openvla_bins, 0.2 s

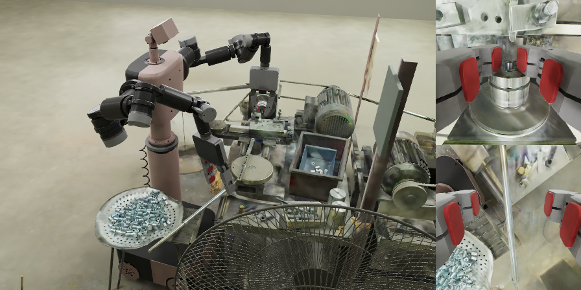R 13 177 1741, 22 80 56, 65 31 -69, 106. L 237 -171 2171, 1 82 57, -97 -12 19, 30. Camera 1318, 0 -83 -56

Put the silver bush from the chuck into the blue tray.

128 128 128 128 128 128 255 127 128 128 128 128 128 72
